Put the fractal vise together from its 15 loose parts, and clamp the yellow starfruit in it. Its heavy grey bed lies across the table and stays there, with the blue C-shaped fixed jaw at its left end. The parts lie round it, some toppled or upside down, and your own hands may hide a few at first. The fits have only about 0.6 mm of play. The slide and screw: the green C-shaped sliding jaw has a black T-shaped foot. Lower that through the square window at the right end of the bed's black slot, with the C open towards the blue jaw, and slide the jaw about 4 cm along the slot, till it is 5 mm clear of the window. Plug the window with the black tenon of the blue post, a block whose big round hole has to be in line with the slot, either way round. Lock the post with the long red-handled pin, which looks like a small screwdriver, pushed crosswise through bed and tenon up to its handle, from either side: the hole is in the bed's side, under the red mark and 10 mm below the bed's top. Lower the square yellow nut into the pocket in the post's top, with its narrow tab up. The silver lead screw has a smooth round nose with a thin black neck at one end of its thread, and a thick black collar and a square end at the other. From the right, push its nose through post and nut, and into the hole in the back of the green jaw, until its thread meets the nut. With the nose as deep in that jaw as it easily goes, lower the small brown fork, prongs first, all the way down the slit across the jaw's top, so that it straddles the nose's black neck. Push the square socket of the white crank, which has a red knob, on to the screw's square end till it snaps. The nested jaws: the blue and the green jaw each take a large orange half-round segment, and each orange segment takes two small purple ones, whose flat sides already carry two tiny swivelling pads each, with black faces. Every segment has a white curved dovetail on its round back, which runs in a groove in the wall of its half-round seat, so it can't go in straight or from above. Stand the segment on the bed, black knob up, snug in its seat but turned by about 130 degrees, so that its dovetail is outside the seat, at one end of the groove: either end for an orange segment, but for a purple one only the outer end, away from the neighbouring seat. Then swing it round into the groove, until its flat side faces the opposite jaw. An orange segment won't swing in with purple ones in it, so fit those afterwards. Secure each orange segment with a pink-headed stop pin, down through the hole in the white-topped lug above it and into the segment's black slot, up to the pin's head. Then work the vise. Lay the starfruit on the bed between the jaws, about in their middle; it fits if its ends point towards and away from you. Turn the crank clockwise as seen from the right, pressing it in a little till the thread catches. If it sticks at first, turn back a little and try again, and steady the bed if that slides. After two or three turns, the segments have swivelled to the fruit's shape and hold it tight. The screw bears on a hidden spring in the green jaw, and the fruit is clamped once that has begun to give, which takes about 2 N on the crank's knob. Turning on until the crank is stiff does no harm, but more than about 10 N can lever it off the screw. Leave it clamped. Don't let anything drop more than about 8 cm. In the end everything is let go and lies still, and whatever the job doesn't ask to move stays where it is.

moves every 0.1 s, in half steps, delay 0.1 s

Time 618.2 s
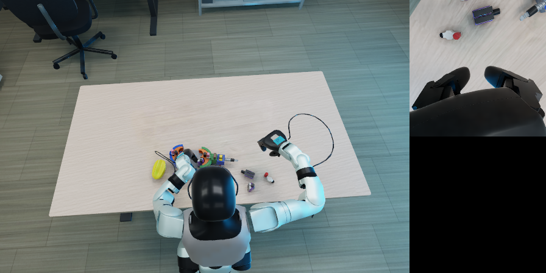C561 R565731359499600500426499567020e584695300 L485758354558577474488540591058e454726309

hold
hold
L489504502499496503500
L484506505497496502500
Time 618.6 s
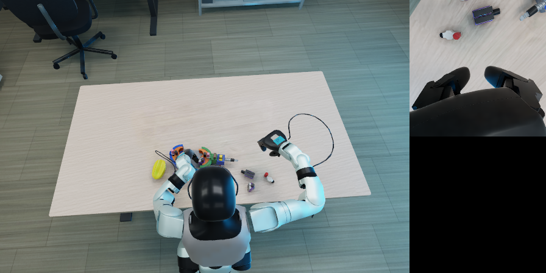C561 R565731359499600500426499567020e584695300 L486758354559576472490541591058e454725309

L480508505495494503500
L477506509497496502500
L481502514
L481498519
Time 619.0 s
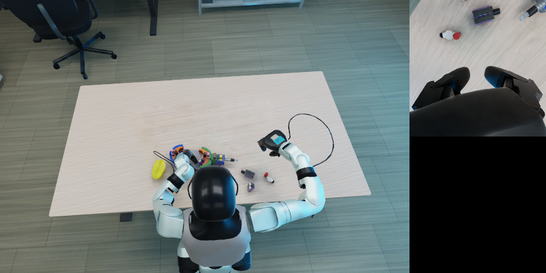C561 R565731359499600500426499567020e584695300 L484760354559575471489543589058e453725309

L484498517
L492498517
L497498518
L501496521
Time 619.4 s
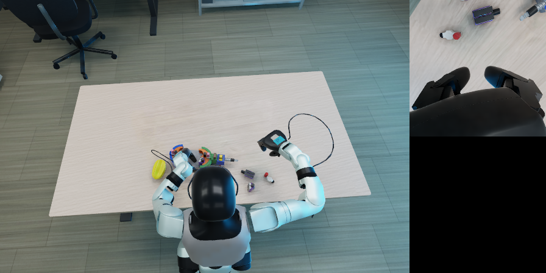C561 R565731359499600500426499567020e584695300 L483760356559575470489544589058e453725310

L503498520
L502498511
L501500502
L499498494
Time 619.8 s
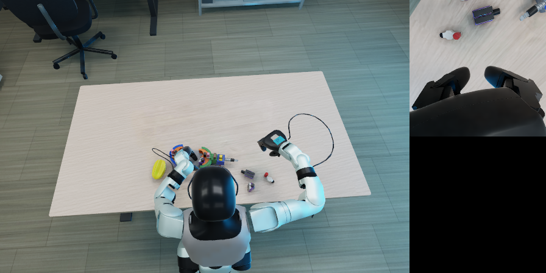C561 R565731359499600500426499567020e584695300 L484760358559575470489544589058e455724312

L497500488
L495500491
L491498494503496505500
L491498494503496505500
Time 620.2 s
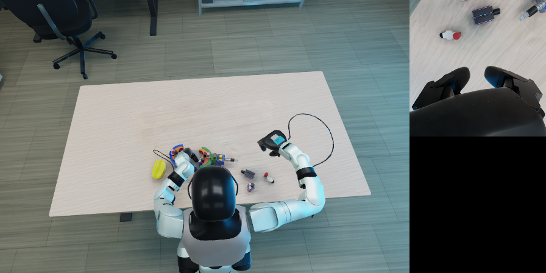C561 R565731359499600500426499567020e584695300 L485760356560575470490544589058e454725310

L492500491
L494500490
L495500489
L498500489
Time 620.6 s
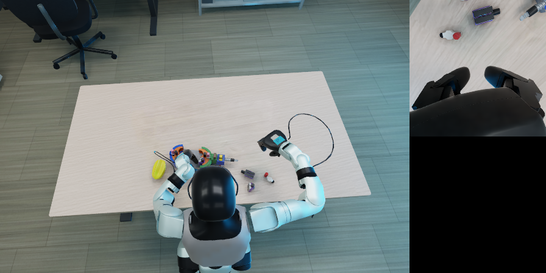C561 R565731359499600500426499567020e584695300 L485760353560575471489543589058e454726309

L502500492
L506500494
L503500498
L505500497
